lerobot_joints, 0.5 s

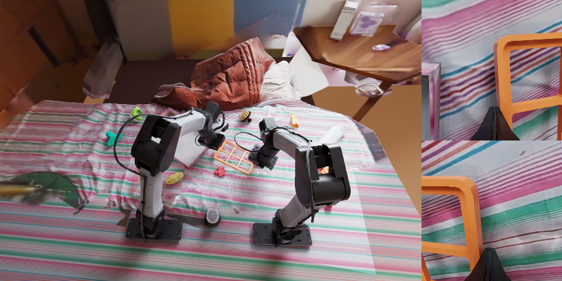R joints 9 91 50 -44 -11 38, 263 -154 33, 5 20 -98, -47 -86 -20, 0. L joints -27 114 77 -41 15 0, 345 9 31, 6 -32 -95, -47 -84 25, 0. Camera -160 4 842, 56 4 -83, 4 -100 -2
{"right_j1.pos": 9.0, "right_j2.pos": 91.3, "right_j3.pos": 50.5, "right_j4.pos": -44.1, "right_j5.pos": -11.0, "right_j6.pos": 38.4, "right_grip.pos": 0, "left_j1.pos": -26.6, "left_j2.pos": 114.4, "left_j3.pos": 76.8, "left_j4.pos": -40.9, "left_j5.pos": 14.7, "left_j6.pos": -0.4, "left_grip.pos": 0}

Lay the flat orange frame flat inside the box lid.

{"right_j1.pos": 20.8, "right_j2.pos": 92.6, "right_j3.pos": 66.9, "right_j4.pos": -50.9, "right_j5.pos": -10.8, "right_j6.pos": 51.4, "right_grip.pos": 0, "left_j1.pos": -18.0, "left_j2.pos": 109.5, "left_j3.pos": 84.9, "left_j4.pos": -53.3, "left_j5.pos": 19.9, "left_j6.pos": 10.9, "left_grip.pos": 0}
